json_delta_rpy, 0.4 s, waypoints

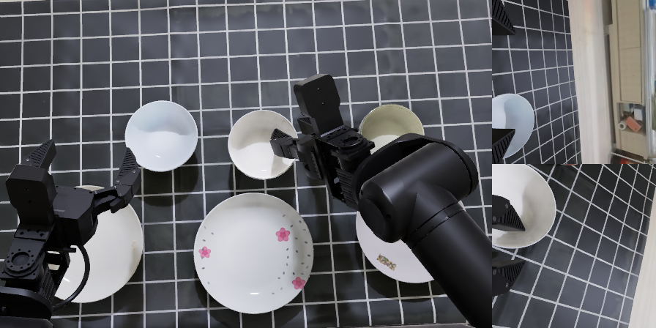R 393 -80 49, 42 29 -86, 39 -91 -11, 38. L 368 225 148, 80 -14 -59, -16 -99 1, 108. Camera 150 9 1040, 19 -1 -98, -5 -100 0

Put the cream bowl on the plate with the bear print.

{"right": {"position": {"x": -0.1, "y": 0.0, "z": 0.3}, "rotation": {"roll": 0.0, "pitch": 0.0, "yaw": 0.4}, "grip": 0.00}}
